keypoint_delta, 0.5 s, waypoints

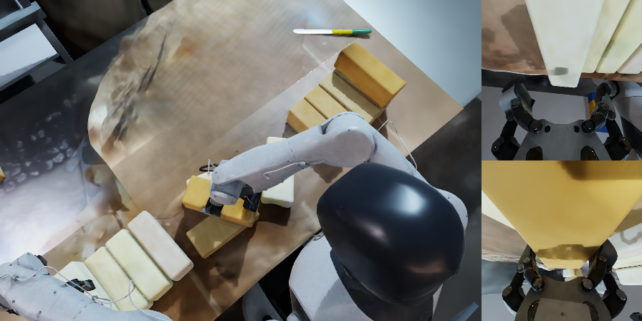R -80 1131 269, -18 98 7, -28 1 -96, 106. L -444 1019 -40, 5 98 -20, 75 9 66, 120. Camera 1257, 0 94 33, 100 0 0

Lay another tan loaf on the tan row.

R500453500488500461511499539 L500500500503500503497500497
